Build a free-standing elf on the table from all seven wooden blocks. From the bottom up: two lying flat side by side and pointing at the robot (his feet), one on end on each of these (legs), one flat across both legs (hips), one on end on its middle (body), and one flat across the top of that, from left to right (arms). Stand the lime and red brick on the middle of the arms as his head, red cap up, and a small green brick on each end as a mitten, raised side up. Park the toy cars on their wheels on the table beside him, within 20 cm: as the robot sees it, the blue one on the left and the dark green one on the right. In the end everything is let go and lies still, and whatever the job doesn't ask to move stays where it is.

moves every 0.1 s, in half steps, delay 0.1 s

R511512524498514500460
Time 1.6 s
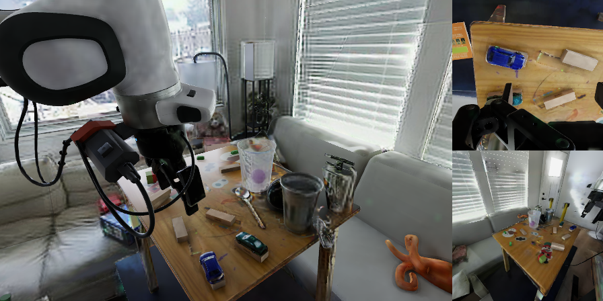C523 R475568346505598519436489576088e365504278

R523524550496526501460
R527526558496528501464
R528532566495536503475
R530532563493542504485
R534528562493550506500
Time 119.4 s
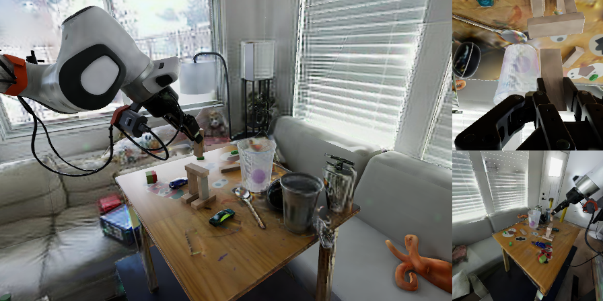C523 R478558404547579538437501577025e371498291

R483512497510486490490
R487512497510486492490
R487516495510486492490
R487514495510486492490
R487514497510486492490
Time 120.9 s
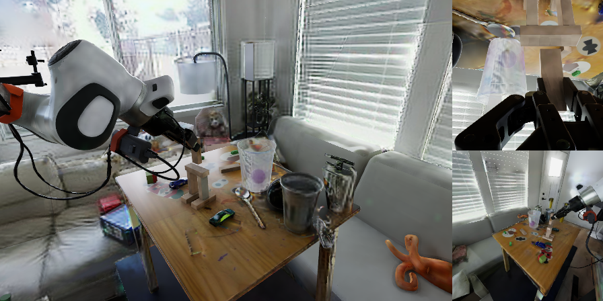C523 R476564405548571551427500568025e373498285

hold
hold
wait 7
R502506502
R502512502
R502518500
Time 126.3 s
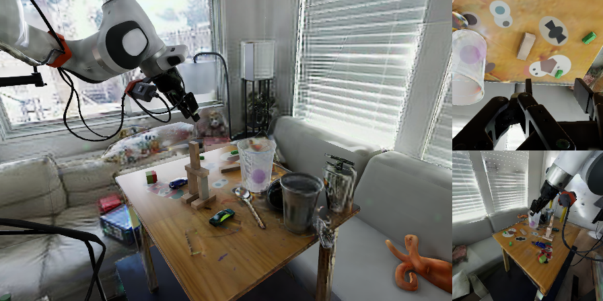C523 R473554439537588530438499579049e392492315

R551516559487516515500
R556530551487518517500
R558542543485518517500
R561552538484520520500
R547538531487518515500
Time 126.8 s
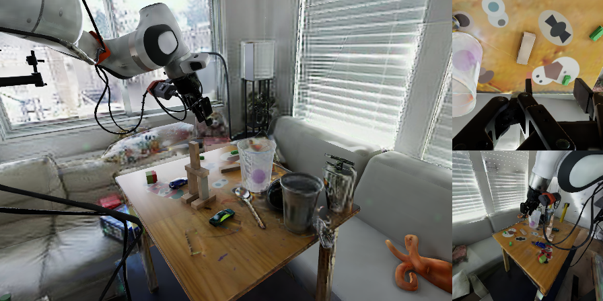C523 R482561448529593521444499583049e409494327

R548546523487518517500
R546554513487518517500
R548564506486520519500
R542548503489518515500
R544554503487518515500
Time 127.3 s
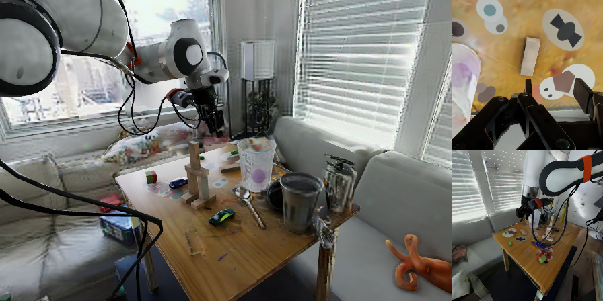C523 R489573451519597513451498587049e422499335

R543560501487518517500
R543564499485520517500
R535554501487518515500
R525550503488516513500
R515542503490516512500
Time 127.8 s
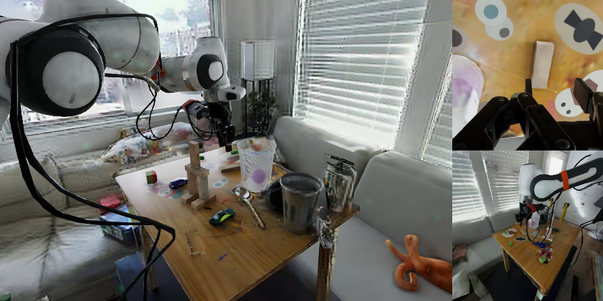C523 R496586450510599507457498590049e432506341

R509536502490514510500
R506528501490514508500
R502522502491512508500
R502516502491512508500
R500512500493510506500
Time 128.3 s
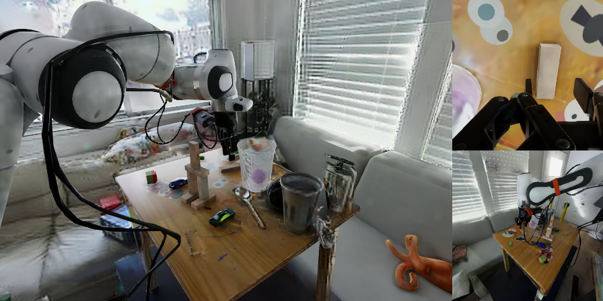C523 R498594451504600504461498592049e437510344

R500512500493510506500
R500510500493510506500
R498512500493510508500
R498506498493510506500
R498500498493510504500
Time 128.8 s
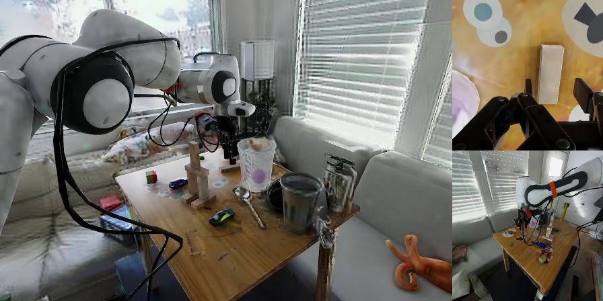C523 R499597451501600503463498593049e439512346

R496494499495508503500
R496492499494508501500
R496490499494508501500
R495492497494508501500
R496492499494506501500
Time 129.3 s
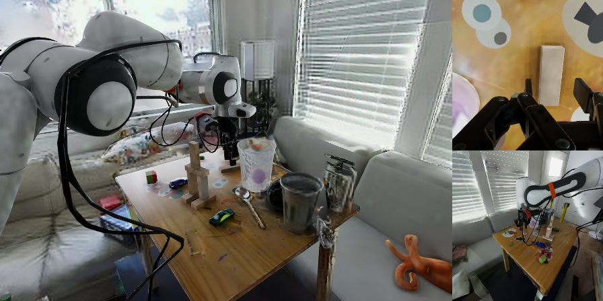C523 R499598451500600502465499593049e439513346

R498496500
hold
R504502501
R504504499
hold
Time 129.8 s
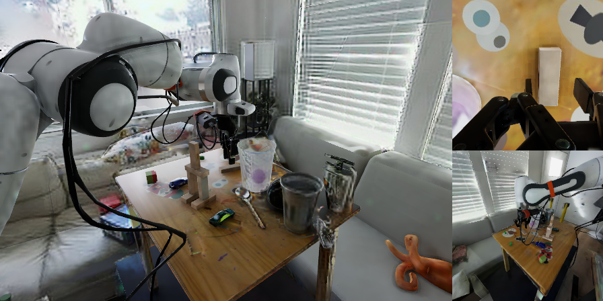C523 R498597451500600500467500594049e439514348

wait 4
R500510498
R500520498
R500526498502496500500
R500532500
R502532500
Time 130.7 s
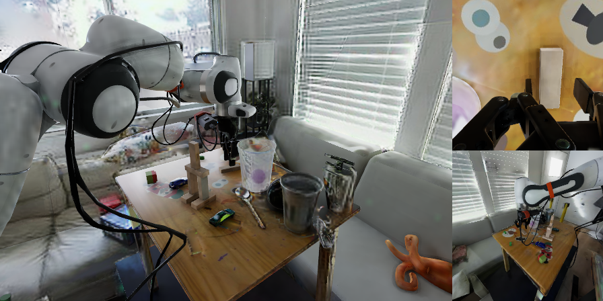C523 R498599451499600499467501594049e440515348

R504528499
R504526499
R504526499
R504524499
R506518499
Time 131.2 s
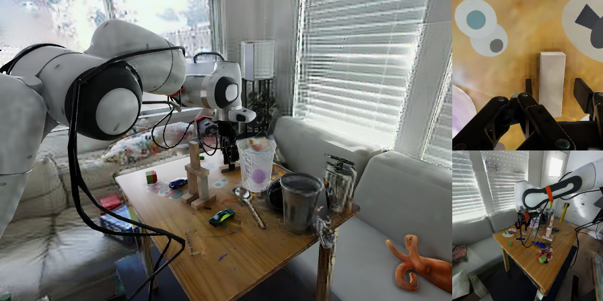C523 R498603451498600499467500594049e440515349

R506514499
R506510499
R506508499
R506508499
R503508497
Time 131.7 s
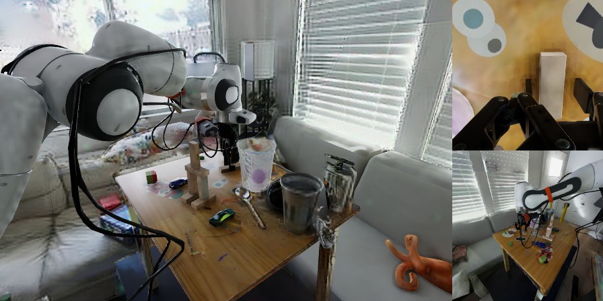C523 R498604451499600500467500594049e441516349

R501504496
R501500494
R501494494
R501492494
R499494494
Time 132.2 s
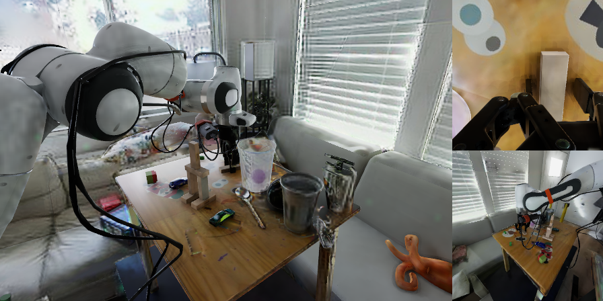C523 R499605451500600500465500594049e441515348

R497496497
hold
hold
hold
hold
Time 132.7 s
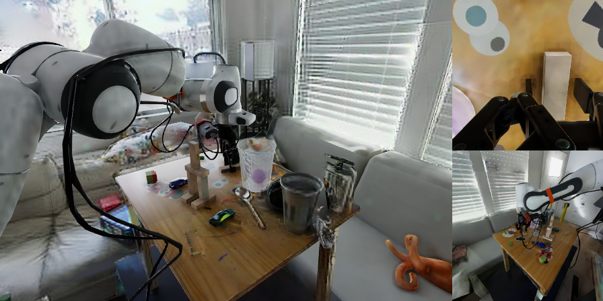C523 R499605450500600500465500594049e440515348

hold
R500500502500500500460
R500500502500500500460
R500500502500500500460
R500500502500500500465
R500500502500500500475
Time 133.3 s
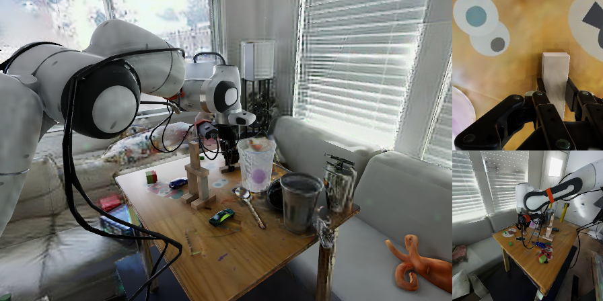C523 R499605450500600500465500594025e440515348

R500500502500500500475
R500500502500500500475
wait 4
R498476502
R497450503
R473412498500514500490
R449380490498528502490
R417364485497542503490
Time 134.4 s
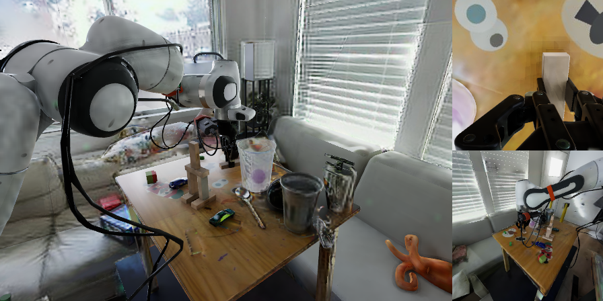C523 R499599451501600501467499594025e438513347

R396360481497548503490
R383366478497550503490
R378376475497550503490
R378386467497552505490
R381390460497552505490
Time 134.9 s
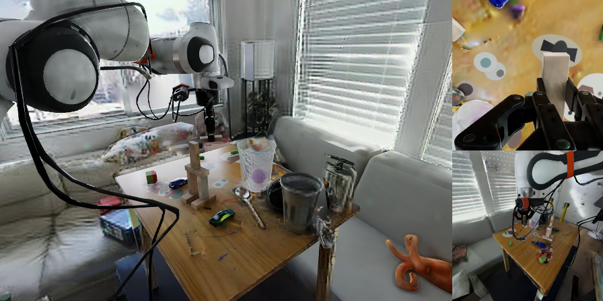C523 R482574451502600502494499600025e427504342

R390392444497552505490
R397390430497552505490
R424402402497552503490
R449412376497552503490
R485444370497548503490
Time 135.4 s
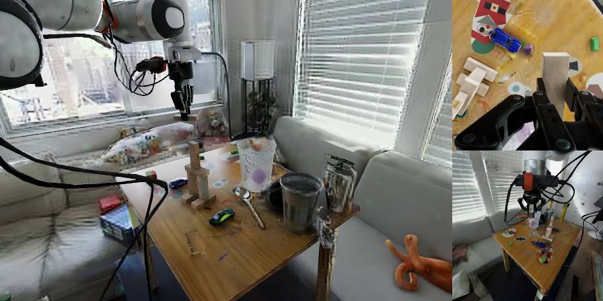C523 R464553443502600501523499597025e415497333

R509470371499544504490
R525492380499540506490
R518504410499530506490
R519510416499528506490
R520510420499528504490
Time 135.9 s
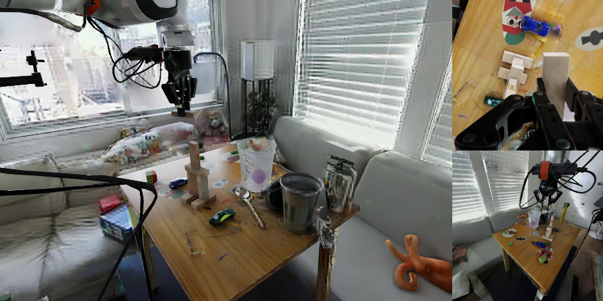C523 R468547423502600500545499589025e405492322

R522510420501530504490
R520506430503526503490
R513516444503524503490
R506524460505522503490
R502530473505520503490
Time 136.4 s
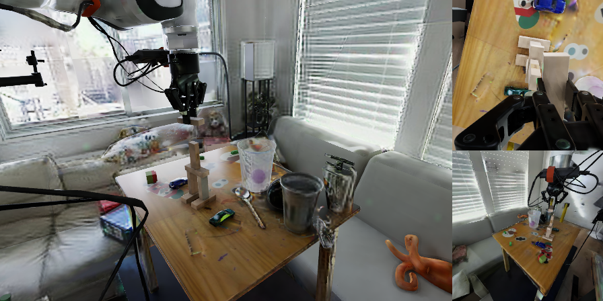C523 R474549411501600498557501582025e401492317

R500530480505518503490
R501524484505516503490
R499518486504514501490
R499514486504514501490
R499512488504514501490
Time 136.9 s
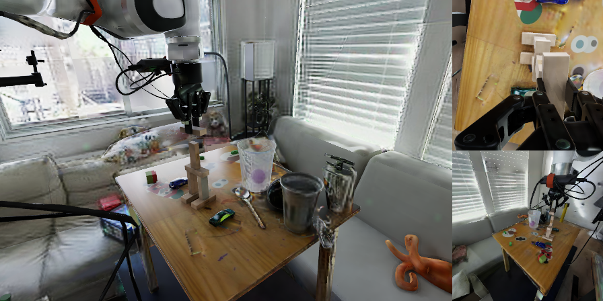C523 R475554407501600498563501578025e399491316

R499512488505512503490
R500510490505512503490
R498506492507508503490
R495502497506508501490
R494500499504506501490
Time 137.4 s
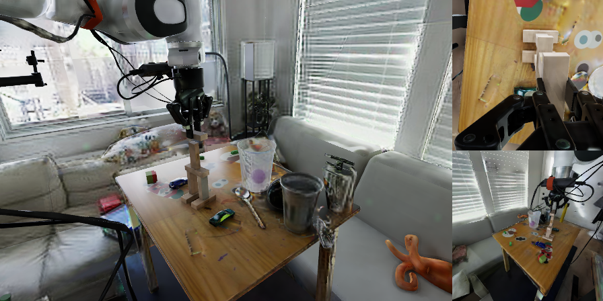C523 R476556405501600498566501575025e398491315

R492498500504506501490
R494498501505504503490
R496498501504504501490
hold
hold
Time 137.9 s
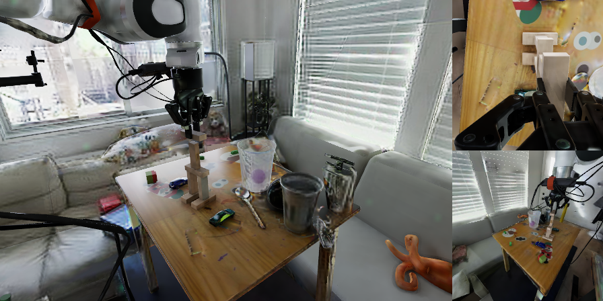C523 R475556405500600500567500574025e398491314

hold
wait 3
R500506500
R500512502
R500516502
R500520500
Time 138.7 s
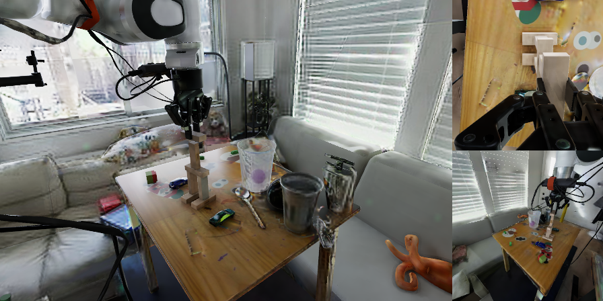C523 R475557405500600500568500573025e397491314

R500516500
R498512502
R498506502
hold
hold
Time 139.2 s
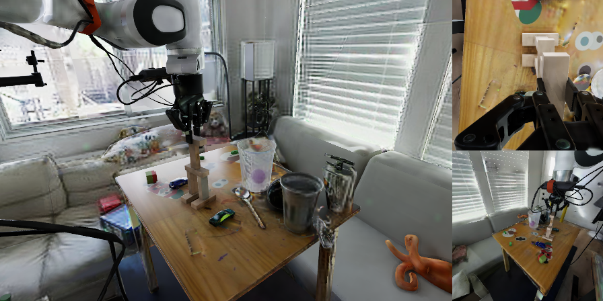C523 R475559405500600500568500573025e397491314

hold
R498500502500500500516
R498500502500500500516
R498500502500500500516
R498500502500500500508
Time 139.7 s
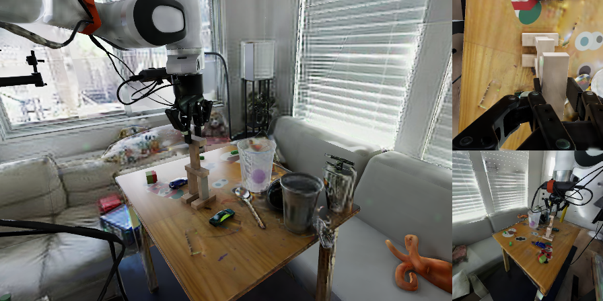C523 R475559405500600500568500573037e397491314

R498500500
R498500500
R500500500
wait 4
R500486500
R500472500
R502444510
R506420517
R513426542496488501500
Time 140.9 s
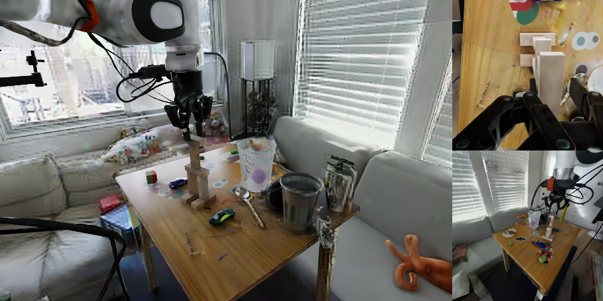C523 R476556406501600501568498573041e397491314

R522442565492478500500
R533464585489470498500
R543492595485464497500
R548510598485462497500
R550520598485460497500
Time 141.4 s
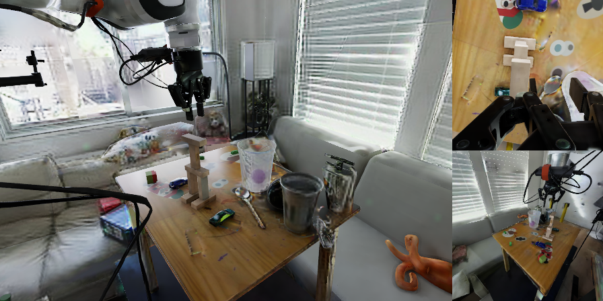C523 R477547418505600501559496581041e404492320

R542516571487470499500
R541518569489470496500
R541522569489468494500
R541526577490464492500
R534522562491472496500
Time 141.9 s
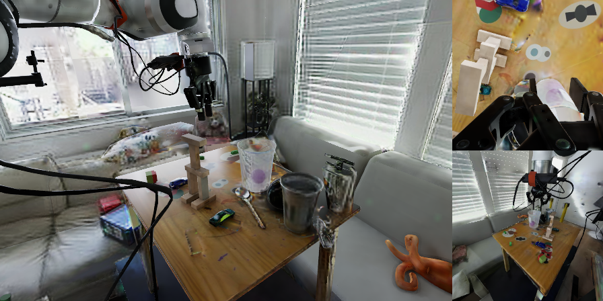C523 R483552432509600498543498590041e415496330

R537528568493472495500
R542534573494468493500
R546540582494464491500
R539532567494472491500
R538538572494470491500
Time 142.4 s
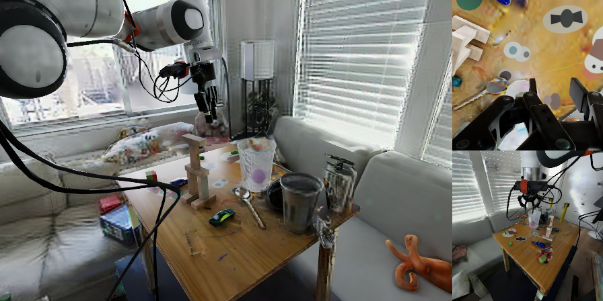C523 R486557443513599498527499596041e422501339

R541540575496468491500
R545544585496464491500
R539536567496472493500
R540542571496470491500
R541544575498468490500
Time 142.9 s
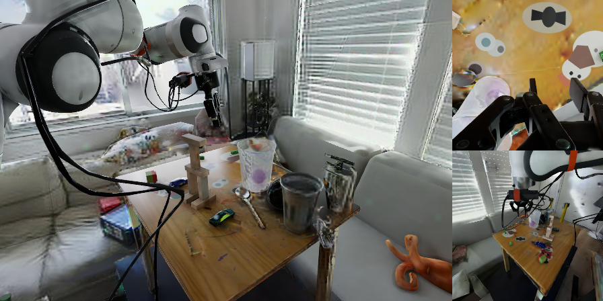C523 R490564455518598499510499599041e427507347

R542550583497464488500
R537540566496472491500
R537544568496470491500
R540548573498468490500
R544554583499464488500
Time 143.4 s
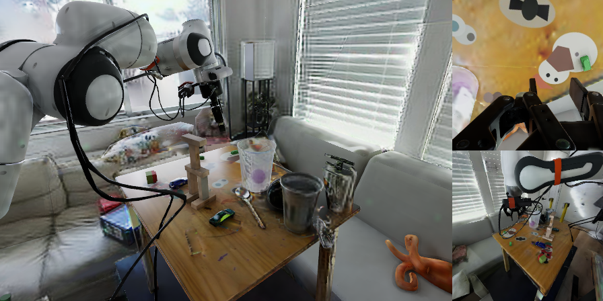C523 R494572466522598503494499600041e431514354

R539544565498472490500
R539550565497472488500
R541552569497468488500
R542556573499466486500
R538550561497472488500
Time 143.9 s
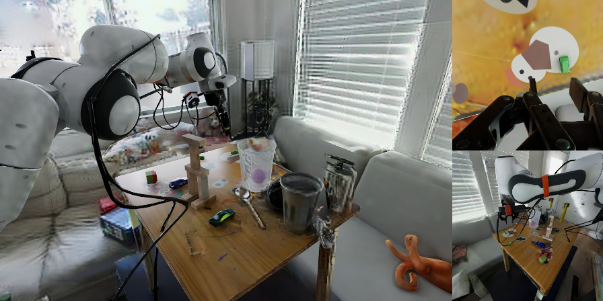C523 R498580477525596508477498597041e434521361

R535552550497476488500
R533548538498478490500
R531544528498478490500
R529540522498480490500
R526536517496482491500
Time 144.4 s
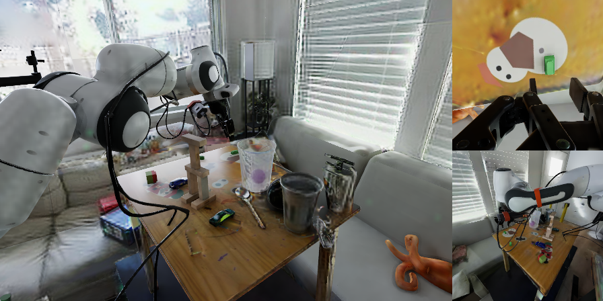C523 R501588485527595513464497593041e436528365

R525532511496484491500
R522530510496486491500
R522530508496488491500
R522532506496488491500
R521532504496488491500
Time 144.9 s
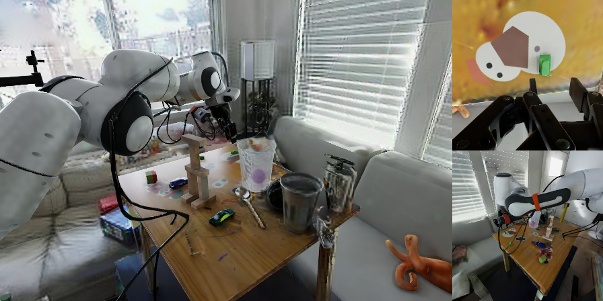C523 R502592488528595516459497591041e437530366

R520528500494490493500
R518522496494492493500
R518516496494494493500
R516514497494494493500
R515514495494494493500
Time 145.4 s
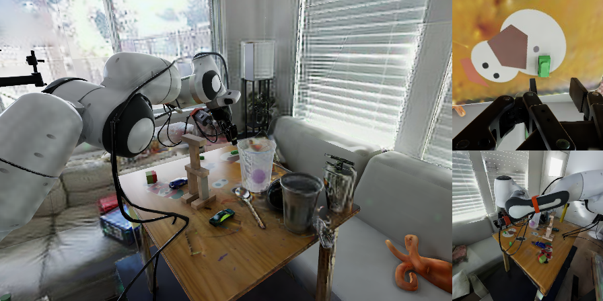C523 R503593489528594517457497590041e437531366

R515514495495494495500
R514512497495496495500
R508510498
R504504501
R501500504
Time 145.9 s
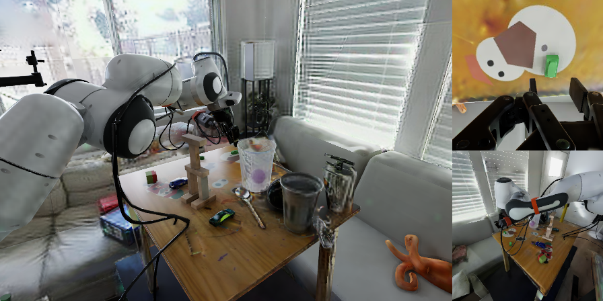C523 R505595487530594515455500589041e438531367

R499496504
R499496504
R501496504
R500496502
hold
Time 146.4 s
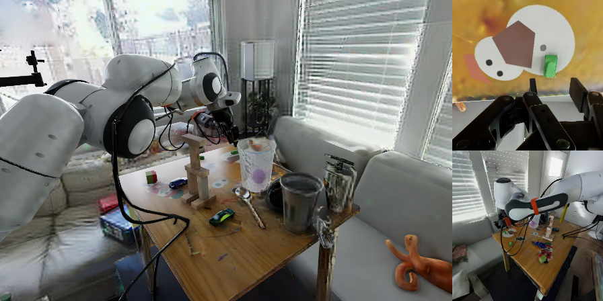C523 R504595488531594515454501589041e438531367

hold
hold
hold
hold
hold
hold
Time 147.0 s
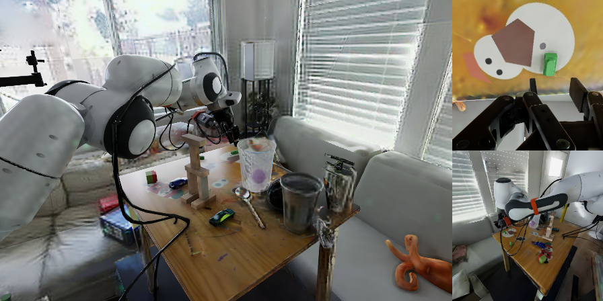C523 R505595488531594515454500589041e438532367

hold
R502514500
R504526501
R507534503
R507534505500502500500
R508528507
R508522509
R506512511
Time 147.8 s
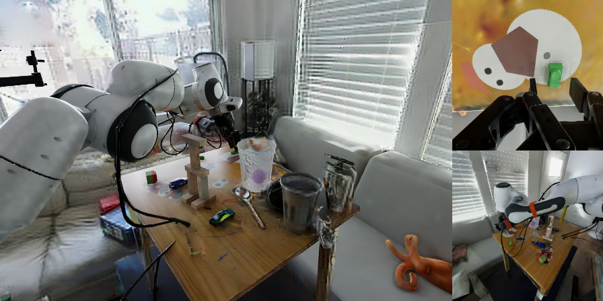C523 R505601488530595513455502589041e438534368

R506512511506502499500
R506512511506502499500
R506516511506502499500
R506514509
R506508507
